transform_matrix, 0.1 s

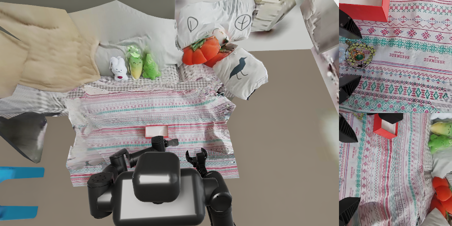R 277 -230 165, 83 12 -54, 14 -99 -1, 94. L 322 -4 30, 8 -5 -100, -99 -10 -7, 69. Camera 17 -37 1486, 38 -2 -92, -5 -100 0
right matrix: 0.540 0.139 0.830 0.277 0.070 -0.990 0.120 -0.230 0.839 -0.007 -0.544 0.165; gripper: 0.094
left matrix: 0.093 -0.993 0.077 0.322 -0.994 -0.097 -0.046 -0.004 0.053 -0.072 -0.996 0.030; gripper: 0.069

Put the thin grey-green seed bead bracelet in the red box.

left matrix: 0.090 -0.993 0.079 0.323 -0.995 -0.094 -0.040 -0.003 0.047 -0.075 -0.996 0.030; gripper: 0.068
